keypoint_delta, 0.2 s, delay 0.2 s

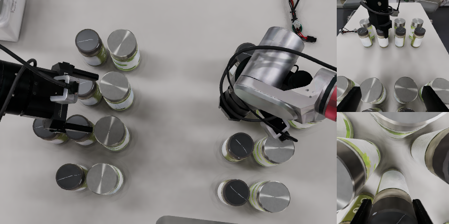R 158 875 191, 0 100 0, -78 0 -63, 57. L -152 756 160, 83 55 -6, -9 2 -100, 88. Camera 967, 0 98 19, 100 0 0

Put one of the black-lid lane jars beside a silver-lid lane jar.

R461473496489499491512499509
